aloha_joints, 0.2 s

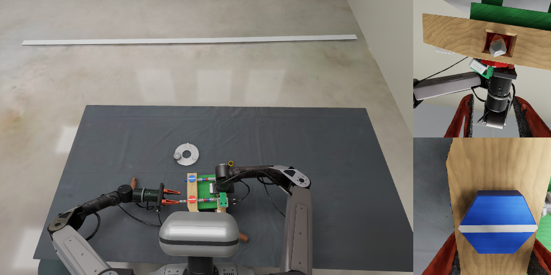R joints 29 159 -67 -13 -91 -90, 382 -78 116, -1 0 -100, -4 100 0, 46. L joints -5 127 -78 -82 42 -66, 344 124 160, -6 -100 -6, 99 -6 -12, 34. Camera 52 -24 1212, 50 1 -87, -1 -100 -2
[-0.093, 2.218, -1.354, -1.436, 0.725, -1.144, 0.35, 0.499, 2.783, -1.163, -0.236, -1.587, -1.568, 0.46]

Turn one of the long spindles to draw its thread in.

[-0.055, 2.214, -1.376, -1.469, 0.732, -1.105, 0.34, 0.499, 2.783, -1.163, -0.236, -1.587, -1.568, 0.00]
